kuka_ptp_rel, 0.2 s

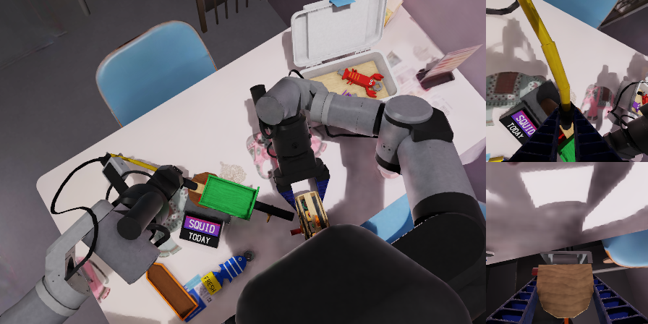R joints -51 -43 55 -70 -98 106 -35, 183 -195 86, -71 16 -68, -31 -95 10, 64. L joints -67 62 -60 -124 61 63 -8, 392 46 217, 40 -38 -84, 19 -86 48, 19. Camera 174 7 1014, 20 -13 -97, -55 -83 0

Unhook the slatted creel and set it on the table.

R: PTP_REL {A1 -7.47, A2 9.01, A3 5.02, A4 11.38, A5 5.93, A6 1.23, A7 -14.68}
R: GRIP(50.2)
L: GRIP(4.0)
